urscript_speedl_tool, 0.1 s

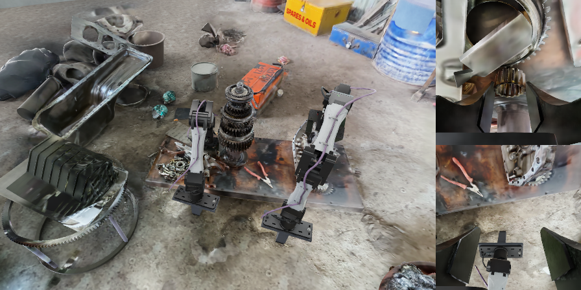R 435 702 730, 14 90 42, 95 0 -32, 87. L -4 1073 984, 5 100 -3, 27 2 96, 44. Camera 1095, 1 72 70, 100 -1 0

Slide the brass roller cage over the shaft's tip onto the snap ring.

speedl(in_tool([-0.035, -0.082, 0.116, 0.08, 0.22, -0.18]), a=5) # right
rq_move(0) # right
speedl(in_tool([0.033, 0.015, -0.073, 0.09, -0.07, 0.12]), a=5) # left
rq_move(168) # left
